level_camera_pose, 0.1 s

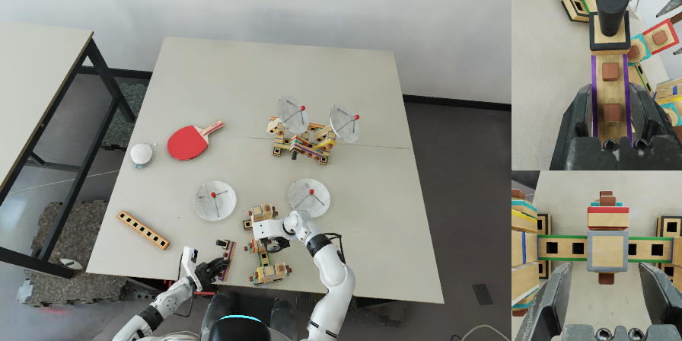R 51 940 244, -49 86 -12, -20 2 98, 57. L -89 995 195, 76 25 60, 51 -79 -33, 31. Camera 1050, 1 88 47, 100 -1 0
R513735311451586488480502598057 L478749299576525560551421467031

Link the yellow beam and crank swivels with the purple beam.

R513735311451586489480502598058 L479747298573516567540412477000
